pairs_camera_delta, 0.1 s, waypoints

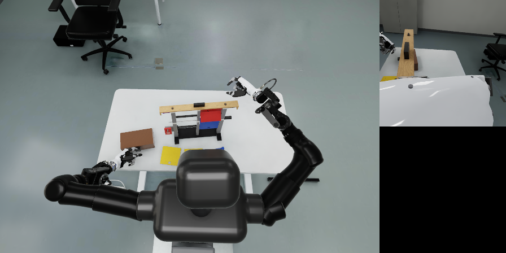R 192 -190 1031, -93 -1 37, 15 -93 34, 39, tips -53 107 197, -55 181 186, -64 128 153, -84 130 144, -104 131 134. L -271 144 1132, 90 -38 22, -36 -35 86, 42, tips 39 120 193, 43 186 194, 56 130 159, 76 134 150, 96 137 141. Camera 1190, -1 -47 -88

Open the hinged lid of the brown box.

R: position x=-16 y=+10 z=-6 rotation rx=+0.1 ry=+1.5 rz=-2.0 grip=-2 | L: position x=-2 y=+4 z=+7 rotation rx=-2.8 ry=+0.3 rz=-4.3 grip=-2
